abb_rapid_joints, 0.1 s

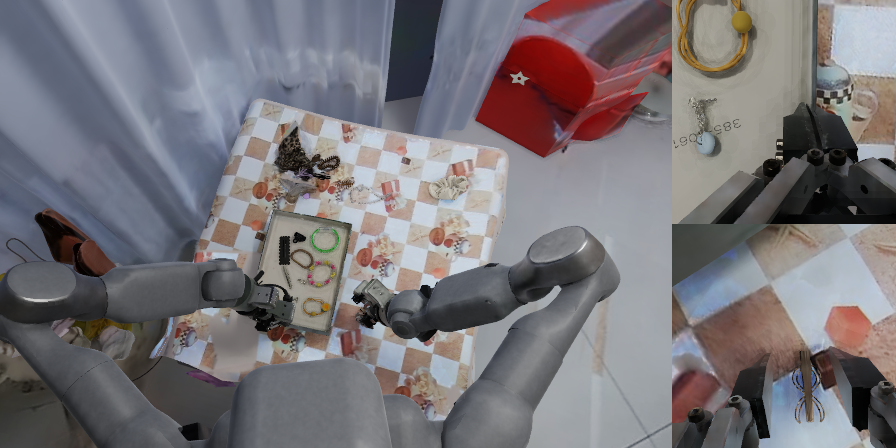R joints 27 46 -112 115 96 -10 28, 344 -111 23, 27 29 -92, 72 -70 -1, 39. L joints -34 -51 106 -109 -43 15 27, 310 77 76, -13 -38 -92, -96 29 2, 3. Camera 27 -32 1415, 37 -2 -93, -8 -100 -1
T_ROB_R: MoveAbsJ [26.9,46.3,-112.3,115.1,95.6,-10.4,28.5], vmax, fine, tool0;
T_ROB_R: g_MoveTo 39.5;
T_ROB_L: MoveAbsJ [-33.9,-50.6,105.9,-108.5,-43.5,15.1,26.7], vmax, fine, tool0;
T_ROB_L: g_MoveTo 2.6;

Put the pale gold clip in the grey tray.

T_ROB_R: MoveAbsJ [25.4,47.1,-112.3,113.7,95.2,-9.6,28.4], vmax, fine, tool0;
T_ROB_R: g_MoveTo 39.2;
T_ROB_L: g_MoveTo 0.0;
